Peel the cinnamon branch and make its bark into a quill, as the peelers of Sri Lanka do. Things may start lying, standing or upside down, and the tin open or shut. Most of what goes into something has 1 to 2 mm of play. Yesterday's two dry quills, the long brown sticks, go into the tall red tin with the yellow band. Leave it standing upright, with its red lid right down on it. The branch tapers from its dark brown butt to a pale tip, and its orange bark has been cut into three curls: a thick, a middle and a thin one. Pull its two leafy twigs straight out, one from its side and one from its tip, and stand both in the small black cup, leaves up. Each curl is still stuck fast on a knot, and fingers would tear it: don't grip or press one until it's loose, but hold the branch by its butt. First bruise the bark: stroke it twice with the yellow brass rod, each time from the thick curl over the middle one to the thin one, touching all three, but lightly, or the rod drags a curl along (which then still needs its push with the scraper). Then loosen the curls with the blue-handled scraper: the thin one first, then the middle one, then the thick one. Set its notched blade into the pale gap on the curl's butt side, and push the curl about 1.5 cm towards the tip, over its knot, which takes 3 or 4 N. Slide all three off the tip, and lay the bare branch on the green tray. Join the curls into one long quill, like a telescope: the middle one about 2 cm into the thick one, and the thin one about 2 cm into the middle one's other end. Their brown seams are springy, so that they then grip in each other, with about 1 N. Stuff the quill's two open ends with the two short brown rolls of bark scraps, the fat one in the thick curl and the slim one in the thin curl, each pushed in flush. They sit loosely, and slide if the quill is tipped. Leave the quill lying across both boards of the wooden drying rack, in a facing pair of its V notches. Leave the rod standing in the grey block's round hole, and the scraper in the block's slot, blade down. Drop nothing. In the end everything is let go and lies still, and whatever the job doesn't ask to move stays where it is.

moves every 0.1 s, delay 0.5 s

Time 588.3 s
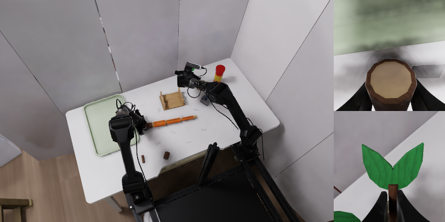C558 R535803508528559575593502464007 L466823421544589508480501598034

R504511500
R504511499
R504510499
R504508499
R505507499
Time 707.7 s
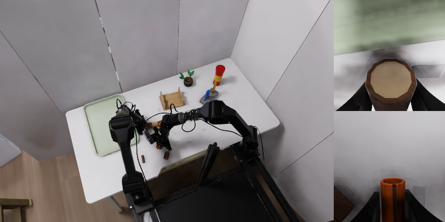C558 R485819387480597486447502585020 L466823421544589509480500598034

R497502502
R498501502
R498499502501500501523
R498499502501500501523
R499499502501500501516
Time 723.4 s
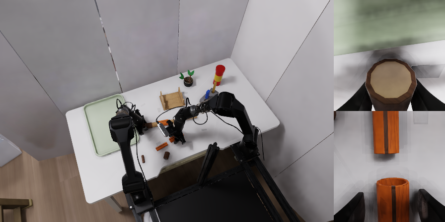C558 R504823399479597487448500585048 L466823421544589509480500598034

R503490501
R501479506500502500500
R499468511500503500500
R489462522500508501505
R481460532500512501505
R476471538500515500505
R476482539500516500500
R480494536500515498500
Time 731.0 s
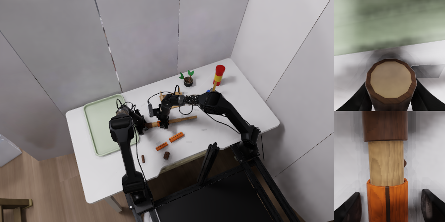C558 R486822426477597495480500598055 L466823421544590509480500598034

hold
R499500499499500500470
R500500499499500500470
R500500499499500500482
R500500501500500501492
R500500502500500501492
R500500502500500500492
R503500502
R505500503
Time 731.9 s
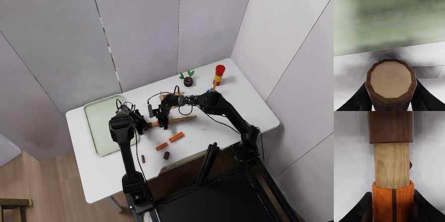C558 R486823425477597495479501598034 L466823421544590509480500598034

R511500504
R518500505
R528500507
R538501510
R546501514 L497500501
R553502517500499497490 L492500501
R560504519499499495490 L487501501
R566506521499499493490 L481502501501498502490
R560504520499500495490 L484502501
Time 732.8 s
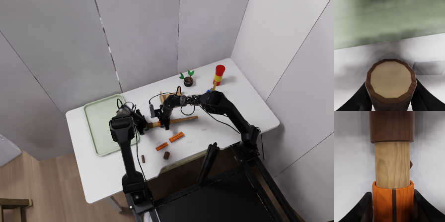C558 R488822425474596495480499598034 L468823421545589508481501598034

R551501514 L495500500
R547501510 L499499501
R545501509
R545501509
R545501509
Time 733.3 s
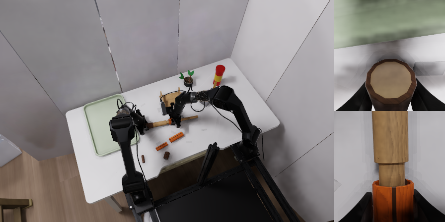C558 R506822429476597495479500598034 L467823421545589508480501598034

R545502509
R545501509
R545501508
R545502508
R542501507
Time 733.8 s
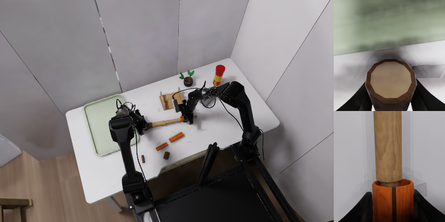C558 R522822433477597494479501598034 L467823421544589508480501598034

R540501506
R533497503
R527492501
R513480493499497499490
R502470485499494499490
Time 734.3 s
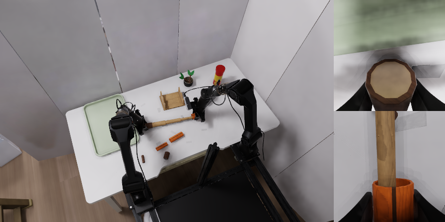C558 R540823438476597494479501598034 L467823421544589508480501598034

R491473473498491498490
R482480466498488498490
R478486465498488499490
R476494465499488499490
R475500466499488499490
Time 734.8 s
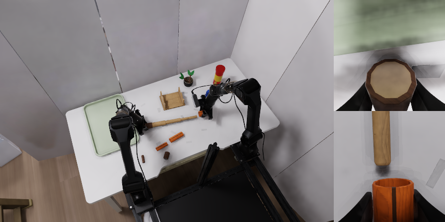C558 R549819440475597496479499598034 L467823421544589508480501598034

R475503466499487499490
R482504476499491499490
R486508481500493499490
R487511484500494499490
R487512485500494499490
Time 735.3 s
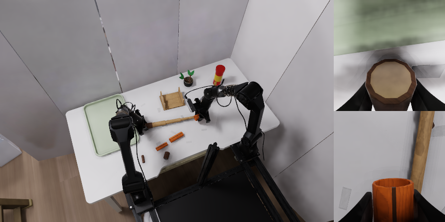C558 R540813428477597491463500593034 L467823421544589508480501598034

R489512486500495499490
R493508491500497500490
R496508495
R498509497
R499510497
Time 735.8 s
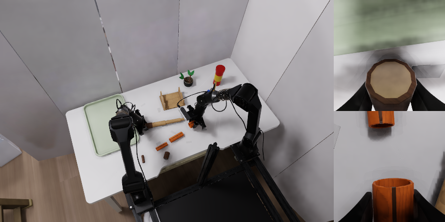C558 R532815418479597488451501587034 L467823421544589508480501598034

R500511497499499499490
R501509496
R502509496
R502509497
R502507498
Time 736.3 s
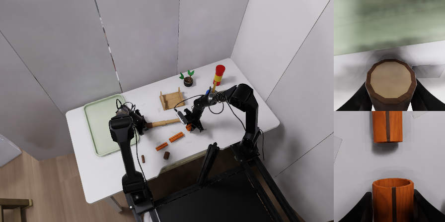C558 R529818416479597488448500585034 L467823421544589508480501598034

R503505497
R503503497499499499523
R503502497499499499523
R504502497499499499515
R504502497
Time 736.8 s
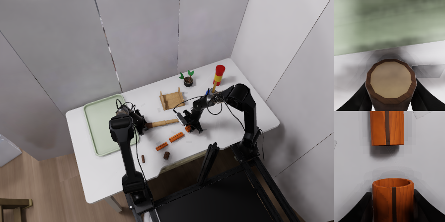C558 R529821415480597488448500585034 L467823421544589508480501598034

R504502497
R504502497
R504502497
R504502497
R503502497
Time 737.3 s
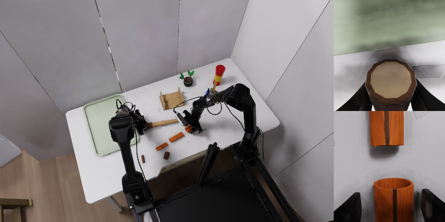C558 R528822415479597488447500585055 L467823421544589508480501598034

R502501498
hold
hold
hold
R502496500 L500497500
R503491501 L500494500
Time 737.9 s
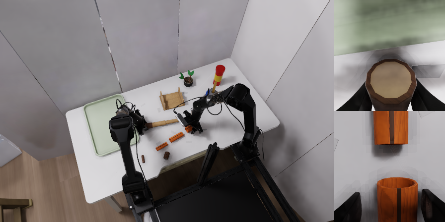C558 R529822415480597487447500585055 L467823421544589508480501598034

R505481502 L497487498
R506472503 L495480496500500500490
R507473505 L485476489499498500490
R506477506 L477476482498496499490
R502484506 L482483484498497499490
R500489505 L479488482498497499490
R499493505 L475490480498496499490
R499494505 L470490476498496499490
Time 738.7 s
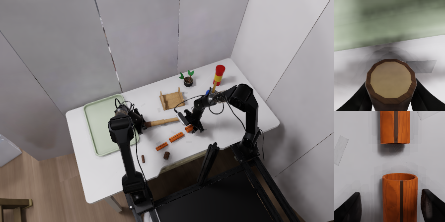C558 R530817414480597486446501584055 L464820421543590510479499598034

R499495505 L479492483
R499495505 L478493483499496499490
R499495506 L476493481499495498490
R499495506 L474492479499494498490
R499494505500503501500 L469493478499489498490
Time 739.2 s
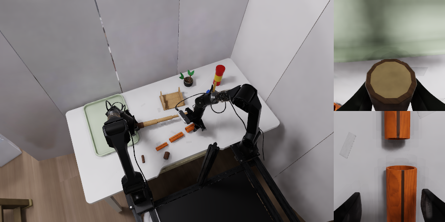C558 R531814414481597486446502584055 L455815416542590513472500596034

R498494505500505500500 L468494478500486499490
R498494504500505500500 L477496482500489499490
R497494504499509500500 L475496484500486499490
R496493503498512500500 L471496485500483499490
R496493503498511500500 L479496489500486499490
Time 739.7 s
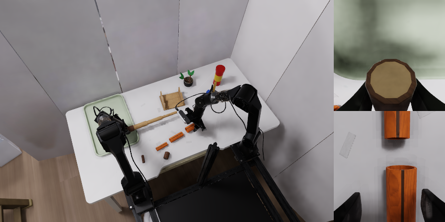C558 R532814414481597486446502584055 L440812409540590517460500592034

R495493502497515500500 L475497488500484499490
R494492501495519500500 L471497486501482499490
R494492501496516500500 L479497489501486498490
R493492501495518500500 L477497488501483499490
R493491501495520500500 L475497488500480499490
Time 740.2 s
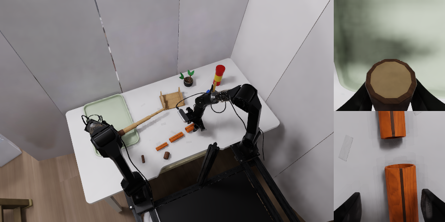C558 R532814414481597485454504589055 L427811401535590524442501582034

R492491500494524500500 L478498490500477499490
R492491500493526499500 L481499492500475499490
R492491500493526499500 L490501497501475499490
R492491499492526499500 L496502500501475498490
R492491499492525499500 L500503503501475498490
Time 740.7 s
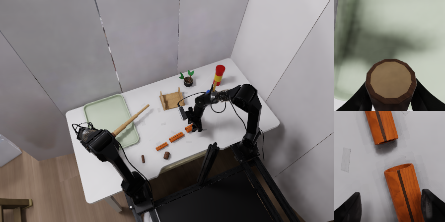C558 R531813414480597484474510596055 L416811396529590532425500567034

R491490499492525499500 L500502504501475499490
R491490499492525499500 L500504504501477500490
R491490499492525499500 L501506505502480500490
R491490500492525499500 L502511505502486499490
R491490500492525499500 L502514505501491499490
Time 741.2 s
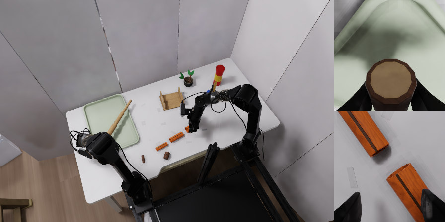C558 R529812413477596482504519598055 L410813393518591538409500541034

R491490500492525499500 L502516505501496499490
R491490499492525498500 L504519504
R492490499492525498500 L505516503
R492489499491525498500 L505512503
R491490499491524498500 L505507503
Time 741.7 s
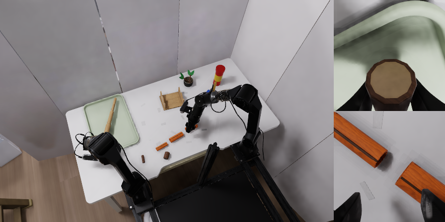C558 R527811411474594480540530587055 L409816393504591542400500509034

R491491498491524498500 L505504503
R491492499491524498500 L505503503
R491494498491524498500 L506503502
R490496498490524498500 L506503502500502499521
R491497498490524498500 L505502502500502499521
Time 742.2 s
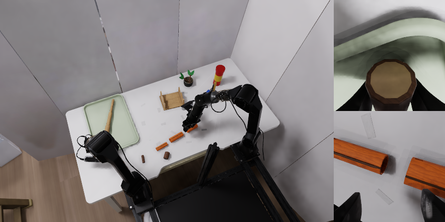C558 R526810411471593479566535567055 L408821393502590543400500506034

R491499499490524497500 L506498502500502499514
R492501499490524497500 L506493502
R492502499490524496500 L506482502499503499500
R492502499490524496500 L508473502499504499500
R493503499490524496500 L511471502498509500500
